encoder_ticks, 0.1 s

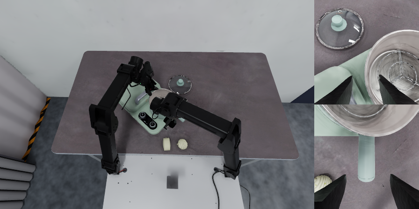R joints 59 114 109 -89 25 10, 246 -32 166, 32 -26 -91, 70 -58 42, 55. L joints -16 113 104 -58 33 51, 415 90 180, 17 -62 -77, -96 -28 1, 33. Camera -117 50 959, 47 3 -88, 2 -100 -2
2722,3341,3293,1031,2330,2158,55,1860,3335,3236,1387,2428,2626,33

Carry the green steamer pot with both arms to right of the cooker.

2708,3327,3219,1099,2331,2143,56,1850,3340,3198,1436,2426,2615,32
